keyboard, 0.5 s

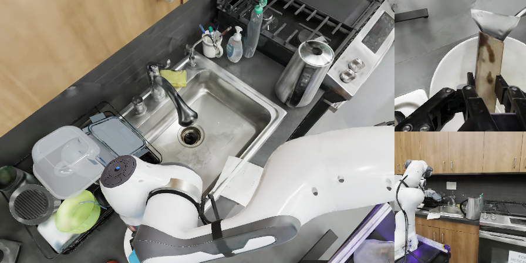R -83 745 34, 16 94 -30, -89 0 -46, 30. Camera 977, 1 89 45, 100 -1 0

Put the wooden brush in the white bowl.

> a3 f16 s2 e1 x30
